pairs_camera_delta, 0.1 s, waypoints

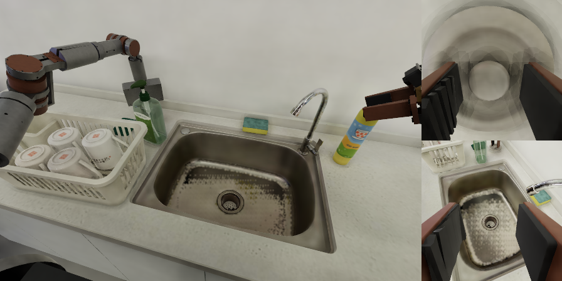R 298 -61 366, -68 11 73, 56 -56 61, 37. L -277 -131 894, -5 64 77, 94 -23 25, 38. Base. Head 15 42. Camera 536, 0 -74 -67

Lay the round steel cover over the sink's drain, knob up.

R: position x=+0 y=+0 z=+1 rotation rx=+0.1 ry=-0.1 rz=+0.2 grip=-1 | L: position x=+0 y=+2 z=+2 rotation rx=-0.3 ry=-0.7 rz=-0.2 grip=-1 | base forward=+0 left=+0 turn_left=+0.0 | head pan=+0.0 tilt=-0.1
